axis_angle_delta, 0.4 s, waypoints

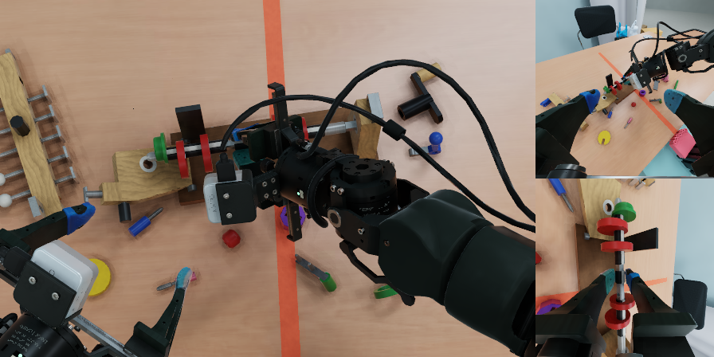R 342 34 66, 53 56 -64, 73 8 68, 14. L 203 128 218, 75 -57 -34, -60 -80 3, 92. Camera 40 25 918, 30 -2 -95, -6 -100 0

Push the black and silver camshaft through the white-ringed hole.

right position: 0.0 -1.2 -0.1; rotation: 0.53 0.72 -0.45 0.5; gripper: 0.0
